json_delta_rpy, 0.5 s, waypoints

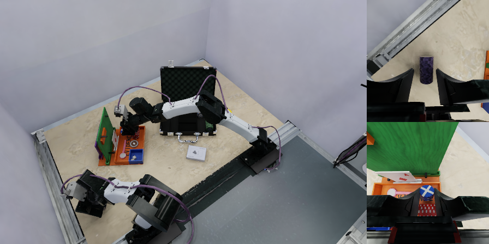R 474 188 53, 48 73 -48, 84 -54 1, 38. L 206 448 35, 38 48 -79, 78 -62 0, 62. Camera -248 336 980, 50 -36 -78, -58 -82 1

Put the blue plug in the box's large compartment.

{"right": {"position": {"x": -1.7, "y": 1.3, "z": -16.4}, "rotation": {"roll": -0.8, "pitch": 0.7, "yaw": 0.0}, "grip": 0.29}, "left": {"position": {"x": 3.7, "y": -2.0, "z": -6.6}, "rotation": {"roll": 0.2, "pitch": -0.2, "yaw": -0.8}, "grip": 0.73}}
